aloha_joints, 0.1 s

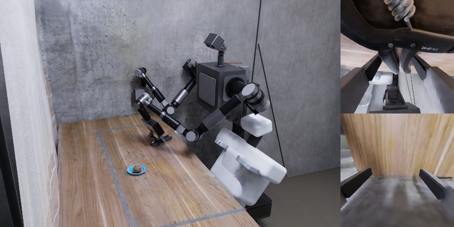R joints 140 -106 -64 -103 132 -138 44, 392 -427 57, -1 0 -100, 100 1 -1, 82. L joints -135 -106 132 -73 -55 127 -80, 417 62 17, -51 -8 -86, 19 -98 -2, 48. Camera 951 1677 809, -32 -88 -34, -94 34 0
[-2.354, -1.857, 2.309, -1.277, -0.955, 2.219, -1.393, 0.58, 2.449, -1.858, -1.121, -1.805, 2.296, -2.416, 0.775, 1.00]

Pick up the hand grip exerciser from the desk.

[-2.354, -1.857, 2.309, -1.277, -0.955, 2.218, -1.393, 0.04, 2.449, -1.858, -1.121, -1.805, 2.296, -2.416, 0.775, 1.00]
